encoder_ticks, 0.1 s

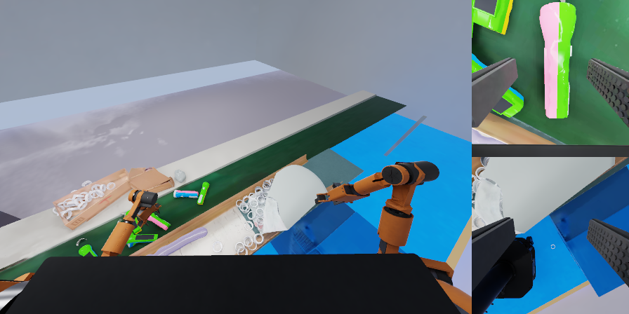R joints 122 -67 -83 -117 30 134 9, 374 -401 334, 27 2 -96, -3 -100 -3, 72. L joints -92 -89 97 -91 9 89 -69, 419 485 60, 9 17 -98, 88 -47 0, 72. Torso joints 90. Base. Camera 58 -1 950, 70 -1 -72, -1 -100 0
3439,1291,1106,717,2388,3571,2155,72,1002,1034,3149,1011,2155,3059,1267,72,90,0,0,2048

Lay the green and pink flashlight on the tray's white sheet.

3439,1291,1106,717,2388,3571,2155,72,997,1030,3149,1034,2159,3040,1260,66,90,0,0,2048
